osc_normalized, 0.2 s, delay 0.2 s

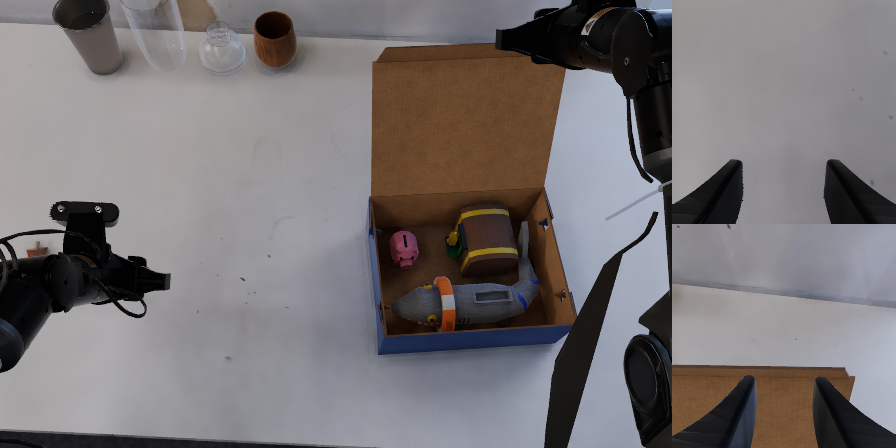R 504 -220 341, 71 10 -70, 13 -99 -1, 29. L 279 288 94, 41 -4 -91, -3 -100 3, 44. Camera -3 3 857, 44 1 -90, 5 -100 2

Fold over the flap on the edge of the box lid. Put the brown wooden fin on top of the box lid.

[0.094, 0.036, -0.075, 0.001, -0.047, -0.010, 0.40, 0.023, 0.158, -0.031, 0.011, -0.021, -0.018, 0.11]
